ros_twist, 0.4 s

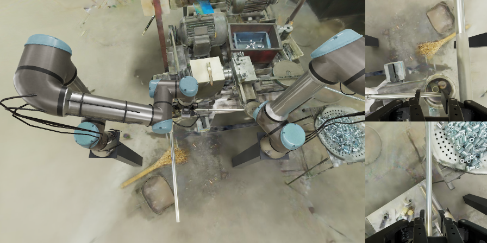R 397 -835 896, 0 0 -100, -92 40 0, 26. L 167 28 930, 10 9 -99, -1 100 9, 40. Camera -237 12 1846, 34 2 -94, 1 -100 -2

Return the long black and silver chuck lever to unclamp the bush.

right_twist: {linear: {x: 0.000, y: 0.000, z: 0.000}, angular: {x: 0.00, y: 0.00, z: 0.00}}
right_gripper: {position: 0.026}
left_twist: {linear: {x: -0.007, y: 0.077, z: 0.039}, angular: {x: -0.09, y: 0.09, z: 0.09}}
left_gripper: {position: 0.040}
